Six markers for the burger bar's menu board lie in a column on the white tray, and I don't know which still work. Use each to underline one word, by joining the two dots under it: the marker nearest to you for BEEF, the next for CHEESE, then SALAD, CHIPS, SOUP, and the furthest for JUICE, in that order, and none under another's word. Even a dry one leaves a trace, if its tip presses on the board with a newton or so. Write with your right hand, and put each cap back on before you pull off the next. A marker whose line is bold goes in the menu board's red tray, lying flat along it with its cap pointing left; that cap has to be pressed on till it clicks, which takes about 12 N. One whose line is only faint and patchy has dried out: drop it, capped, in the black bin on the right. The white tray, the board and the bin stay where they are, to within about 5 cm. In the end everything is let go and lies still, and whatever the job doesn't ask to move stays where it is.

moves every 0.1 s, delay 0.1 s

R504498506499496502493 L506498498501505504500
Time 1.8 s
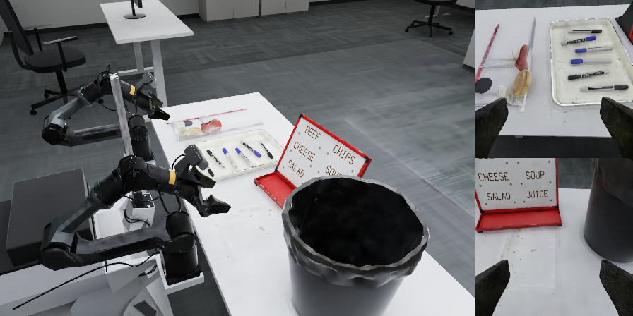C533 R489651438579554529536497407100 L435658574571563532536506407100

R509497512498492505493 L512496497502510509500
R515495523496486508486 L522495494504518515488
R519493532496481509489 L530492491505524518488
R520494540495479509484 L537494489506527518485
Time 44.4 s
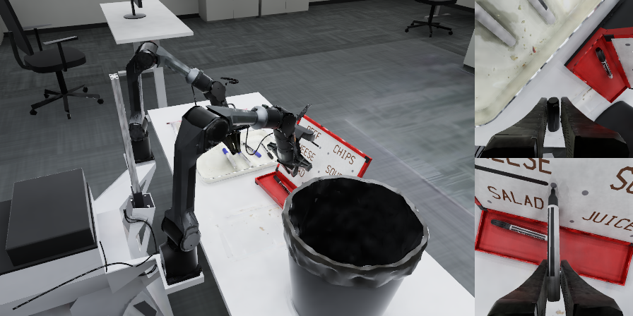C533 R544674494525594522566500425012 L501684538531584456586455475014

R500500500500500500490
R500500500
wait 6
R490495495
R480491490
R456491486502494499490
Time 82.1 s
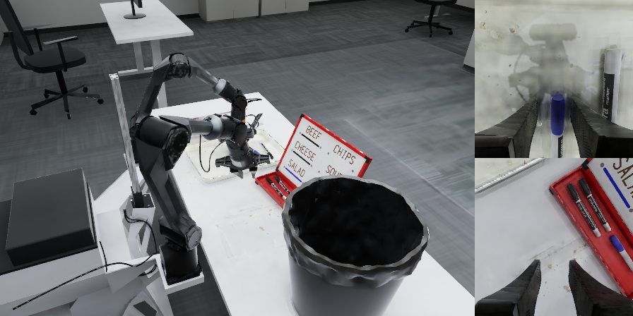C533 R506673492521591536597485482031 L501708577497600500590502543029

R460488519509515510500 L502505498500500500478
R470490515508512507500 L502505499500500500486
R481493511505508504500 L502500499500500500486
R487495508504505503500 L502494499500500500486
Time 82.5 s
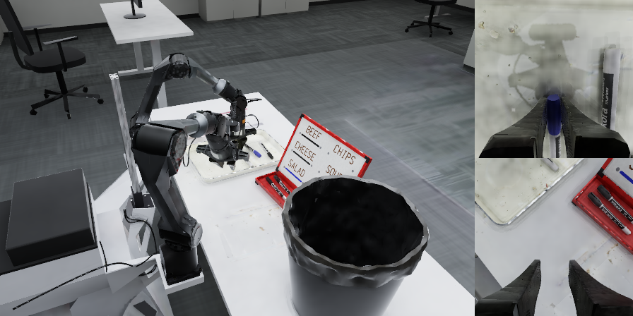C533 R492669498518589542594497465031 L501708576497600500590502543015

R494497506503503501500 L502483496500501499490
R498497504 L502472494499503498490
R500498504 L503464478497510493490
R501498504 L505459463495517488490
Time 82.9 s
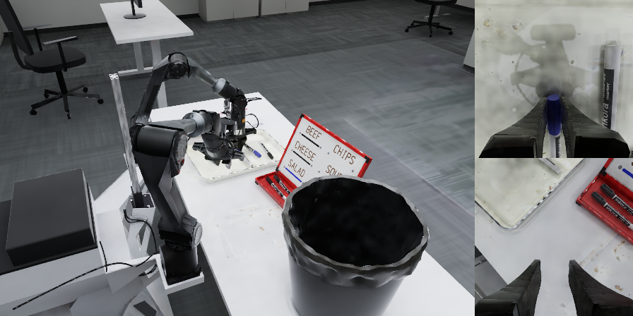C533 R490668499518589543592500461031 L501706575498600500591502541015

R501498504 L504463448493523484490
R501498504 L503469441492526482490
R500499503 L505471439491526480490
R500499502 L506471439491527479490
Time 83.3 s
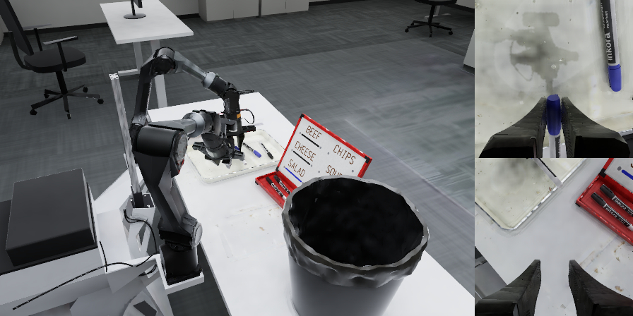C533 R490668499519588543592500461031 L501696560511599491598491519015

L506471438491527479490
L505471438491527479490
L505473445492524481490
L505475453493521483490
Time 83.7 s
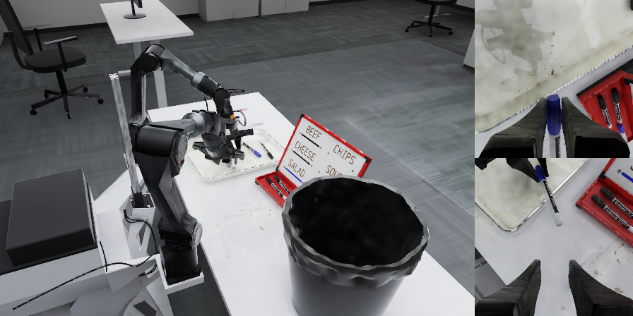C533 R490668500519588544592499462031 L501690540525594476596473492015

L505478464495516486490
L504480471496512488490
L504483480497508491490
L503485486497506493490
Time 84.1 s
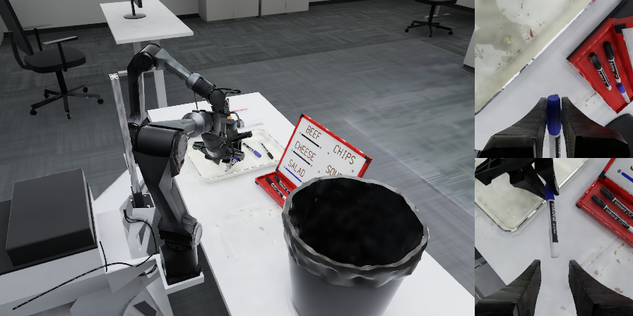C533 R490668500519588544592499462031 L501686528530589466589461477015

L503488492498503495490
L503489496498502496490
L503489497499501496490
L503489498499501497490
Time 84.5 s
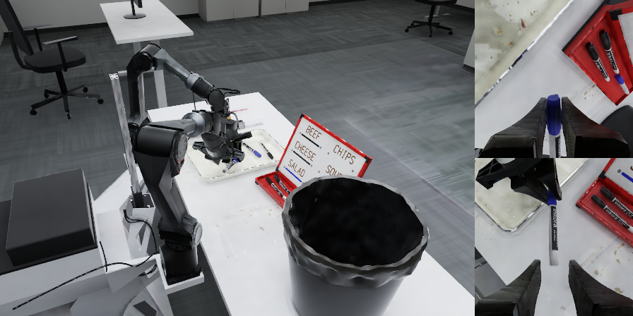C533 R490668500519588544592499462031 L501686526531588463587458475015

L503490498499500497490
L503490498499500497490
L502491499
L502494499
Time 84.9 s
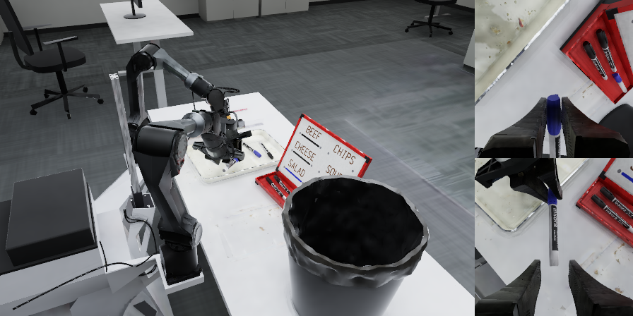C533 R490668500519588544592499462031 L502684526532587463587457475015

L502496499
L501498499
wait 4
R503512508499499501500
R506523516499497501500
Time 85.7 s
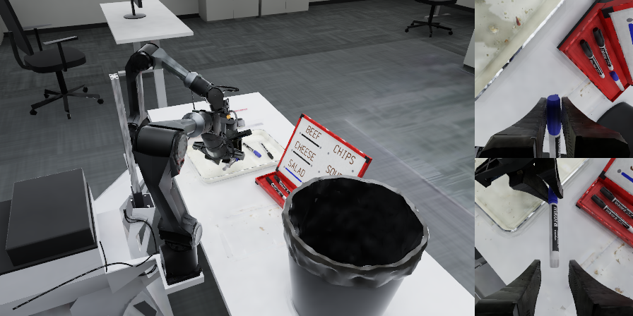C533 R490668500519588544592499462031 L502683526533587462586456475015

R507531519
R507533519
R505524512
R504515507
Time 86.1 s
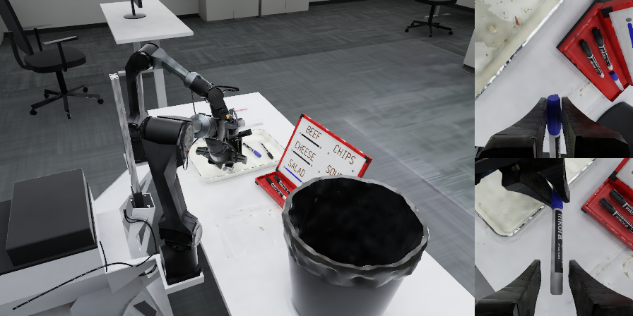C533 R492677505517588544594499465031 L502683526533586462586456475015

R502507502500501501493
R501504500500502501493
R501502498499502501472
R501501498499501501475
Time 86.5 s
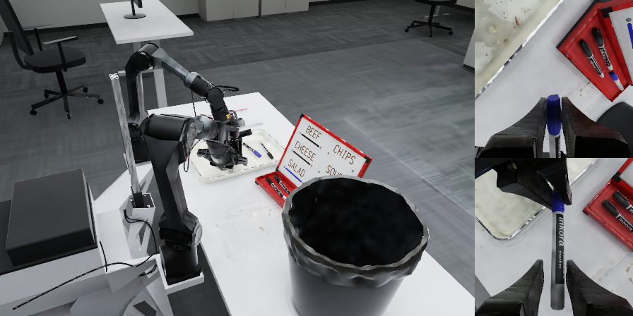C533 R492678506517588544594499465019 L502683526533586462586456474015

R499503494498501502487 L504500505500499499490
R497505490496501502488 L506501509501498498490
R495507485494500502488 L510501514502497497490
R493509481492500503490 L512502519503496496490
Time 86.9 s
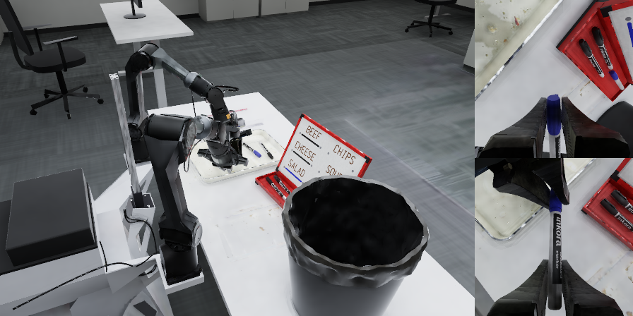C533 R493678506518588544593499464012 L502683526533586462586456474015

R492510477491500504490 L515502524504495495490
R491510473491501504490 L517503529505495495490
R491507472492500503490 L515504528504495496490
R490505472494500502490 L514505528503496497490
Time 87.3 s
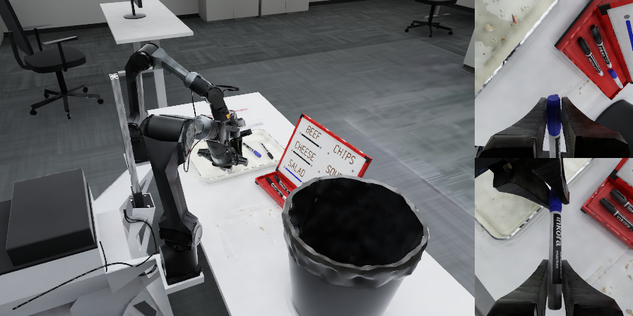C533 R492678505518588544593500463012 L502683526534586462585455474015

R490501474496499501490 L508505520501498499490
R492497481500500500490 L498504502498502502490
R506488475503501500490 L494505496498503504490
R517486463 L494505497499502504490
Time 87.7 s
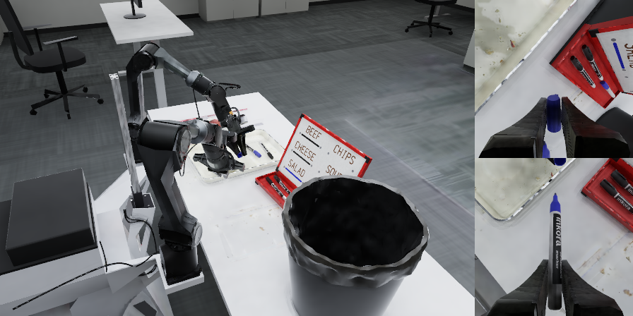C533 R490678497517589542593499464012 L506683531538585464585452476015

R535484458500509500490 L496506499500501503490
R546482460499516502490 L497506500
R557478469499525502490 L497506500
R563474477500530502490 L497506500
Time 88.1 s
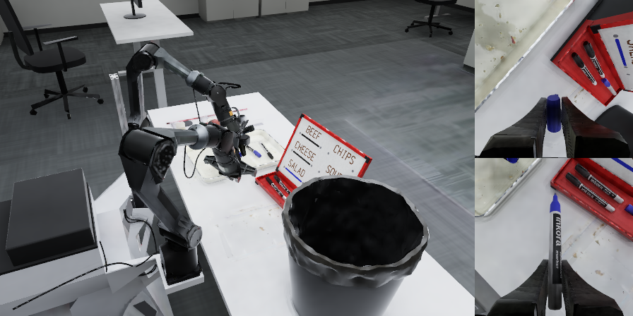C533 R501672485522589540588499453012 L505683531537585463585453476015

R566472481501533502490 L497505500
R569475480499534502490 L497504501
R569477479499535502490 L498502501
R569477479499535502490
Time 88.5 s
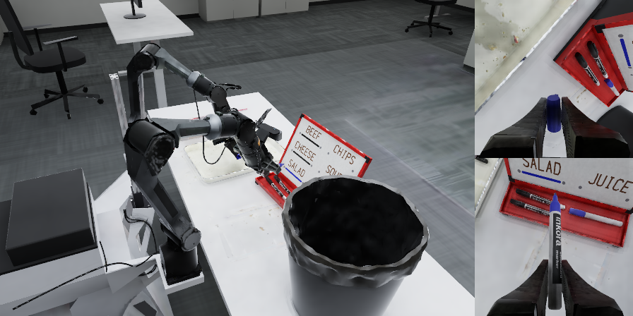C533 R523663479535589531566500425012 L505684531535586462585454475015

R569478478499535502490
R570478478499535503490
R560487485499528502490
R550495492499521502490
